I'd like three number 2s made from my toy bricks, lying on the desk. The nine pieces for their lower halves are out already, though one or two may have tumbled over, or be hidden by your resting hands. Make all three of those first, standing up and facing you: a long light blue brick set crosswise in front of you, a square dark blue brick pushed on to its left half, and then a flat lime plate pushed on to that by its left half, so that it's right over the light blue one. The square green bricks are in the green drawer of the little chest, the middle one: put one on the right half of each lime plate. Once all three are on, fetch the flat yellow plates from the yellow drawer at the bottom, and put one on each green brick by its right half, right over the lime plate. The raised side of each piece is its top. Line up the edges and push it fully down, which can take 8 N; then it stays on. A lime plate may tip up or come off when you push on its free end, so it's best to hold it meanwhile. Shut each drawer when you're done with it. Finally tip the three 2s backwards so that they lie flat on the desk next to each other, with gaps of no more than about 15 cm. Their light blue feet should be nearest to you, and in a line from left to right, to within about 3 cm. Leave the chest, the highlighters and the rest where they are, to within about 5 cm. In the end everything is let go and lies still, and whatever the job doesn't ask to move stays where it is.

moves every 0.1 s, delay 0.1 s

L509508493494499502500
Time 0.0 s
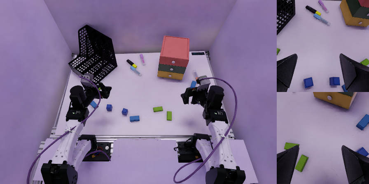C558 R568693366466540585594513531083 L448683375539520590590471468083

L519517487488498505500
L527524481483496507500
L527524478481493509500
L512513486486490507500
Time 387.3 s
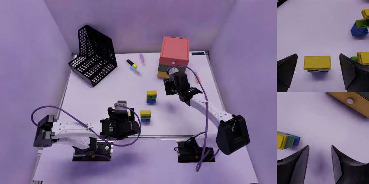C558 R543705384473562573593498536043 L475700345504530595600500496082

R491495479494491500500 L492508502506497501500
R492497481495492500500 L492506502506497501500
R493499484495493500500 L492503503506497501500
R494500487496494500500 L493501503506497501500
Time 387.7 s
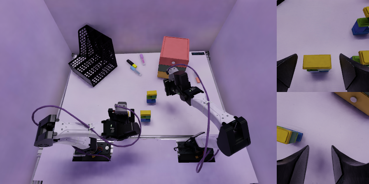C558 R542704381471564571592499539043 L475702345504529596600500496082

R494500488497495500500 L492501503505498502500
R494500489497495500500 L492501503505498502500
R494500489498496500500 L491501502505498502500
R495499491498496500500 L492500502505498502500
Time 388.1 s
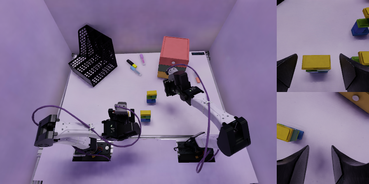C558 R542704380470566569591499541043 L475703345503528596600499497082

R497498494 L495498502504498501500
R499499497 L497497501
L499498501
hold
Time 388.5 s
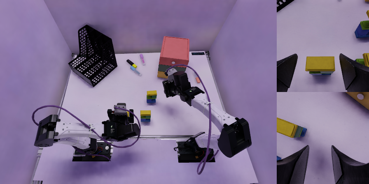C558 R541703378467567567590500544043 L473702345501524597600501499082

hold
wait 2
L502508496
L504516494
L503524494
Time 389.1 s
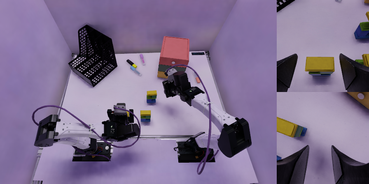C558 R541703378467567567590500544043 L474703345501524597600499499082

L500530495
L498531498
L500528499
L502519500
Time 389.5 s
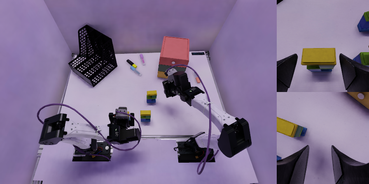C558 R541703378467567567590500544043 L473711343501525597600503498082

L503515501
L504513501
L503514501
L502514500
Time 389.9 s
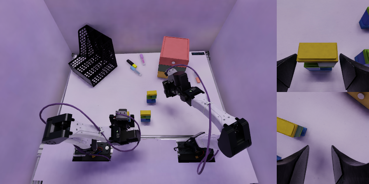C558 R541703378467567567590500544043 L473717343501525597600501499082

L502509500
L502508500
L501508500
L500510500
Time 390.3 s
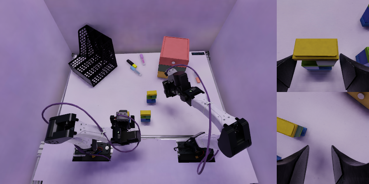C558 R541703378467567567590500544043 L474719343501525597600500499082

L500511500
L501508500
L501505500
L501502501
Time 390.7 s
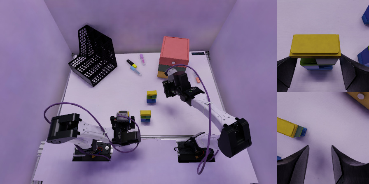C558 R541703378467567567590500544043 L474722343501525597600501499082

hold
hold
hold
hold
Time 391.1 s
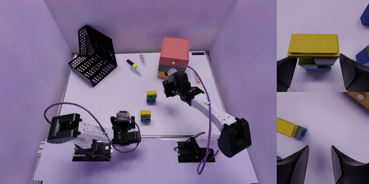C558 R541703378467566567590500544043 L474722343501525597600499499082

hold
hold
hold
hold
